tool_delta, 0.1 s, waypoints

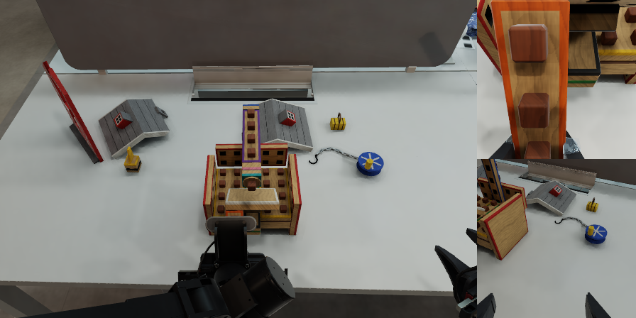R 306 486 235, -42 31 85, 90 1 44, 60. L -27 597 274, 2 63 77, 100 0 -2, 31. Camera 701, -3 77 64, 100 3 0

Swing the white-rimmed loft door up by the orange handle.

R500499500501500500499 L521498486501492500496
